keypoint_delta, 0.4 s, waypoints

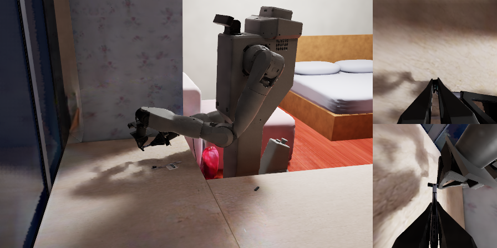R -190 800 1863, -88 42 -23, -47 -68 57, 11. L -259 802 1843, -15 95 27, 75 -7 66, 10. Camera 876, 0 34 94, 100 0 0

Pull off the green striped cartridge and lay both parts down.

R501497498495491502505506490 L498498499491502493506500507
